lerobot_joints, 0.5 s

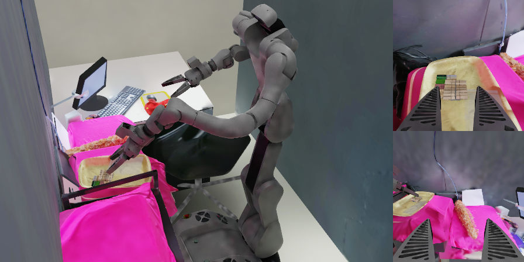R joints -144 3 8 -167 4 -24 7, 232 -252 206, 93 2 -36, 2 -100 1, 119. L joints 29 25 32 -87 -57 66 19, 604 91 104, 64 -26 -73, -36 -93 1, 82. Base. Camera 805 1584 1276, -30 -77 -56, -93 37 0
{"right_j1.pos": -143.7, "right_j2.pos": 3.3, "right_j3.pos": 8.2, "right_j4.pos": -167.3, "right_j5.pos": 3.9, "right_j6.pos": -24.4, "right_j7.pos": 6.9, "right_grip.pos": 99, "left_j1.pos": 28.7, "left_j2.pos": 25.5, "left_j3.pos": 32.4, "left_j4.pos": -87.0, "left_j5.pos": -57.1, "left_j6.pos": 65.7, "left_j7.pos": 19.1, "left_grip.pos": 68, "forward.pos": 0.0, "left.pos": 0.0, "turn_left.pos": 0.0}

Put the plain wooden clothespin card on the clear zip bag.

{"right_j1.pos": -143.7, "right_j2.pos": 3.3, "right_j3.pos": 8.2, "right_j4.pos": -167.3, "right_j5.pos": 3.9, "right_j6.pos": -24.4, "right_j7.pos": 6.9, "right_grip.pos": 99, "left_j1.pos": 27.3, "left_j2.pos": 25.7, "left_j3.pos": 33.9, "left_j4.pos": -85.9, "left_j5.pos": -58.5, "left_j6.pos": 64.9, "left_j7.pos": 20.1, "left_grip.pos": 69, "forward.pos": 0.0, "left.pos": 0.0, "turn_left.pos": 0.0}
